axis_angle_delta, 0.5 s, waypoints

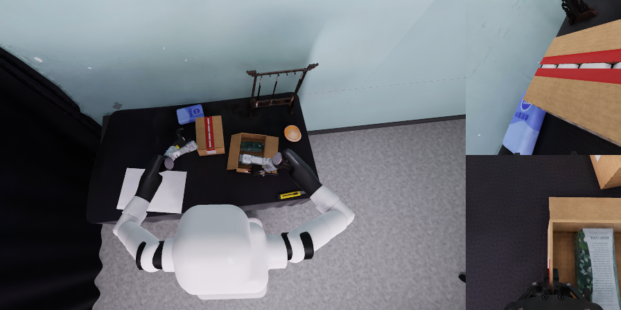R 378 -142 50, 10 54 -83, 98 -18 0, 4. L 601 210 80, 83 -32 -46, -56 -47 -69, 70. Camera 31 -42 1264, 34 -1 -94, -6 -100 -1

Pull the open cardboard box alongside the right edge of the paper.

right position: -10.2 0.1 0.1; rotation: 0.04 -0.04 1.00 4.3; gripper: 0.0
left position: 0.9 -1.8 -1.5; rotation: 0.90 0.27 -0.35 18.7
